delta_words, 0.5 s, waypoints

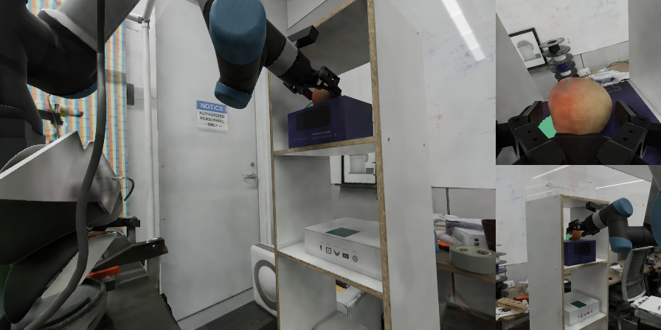R 218 -202 573, 76 35 55, 49 24 -84, 85. Camera -56, 0 -3 100, 100 4 0

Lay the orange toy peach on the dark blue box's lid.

R left 84 up 26 near 61 tipaway 0 open 1
